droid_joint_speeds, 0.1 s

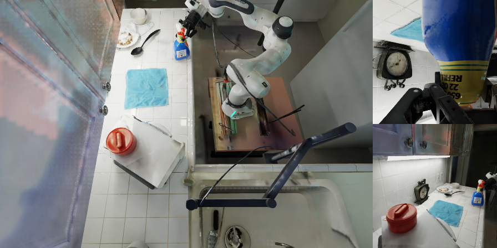R joints -142 86 94 -117 -21 106 -80, 348 -371 180, 62 66 -43, -73 68 -1, 49. Camera 340 547 990, -1 -37 -93, -100 4 0

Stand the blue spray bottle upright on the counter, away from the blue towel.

[0.01, -0.11, -0.11, 0.01, 0.08, 0.04, -0.14, 0.90]
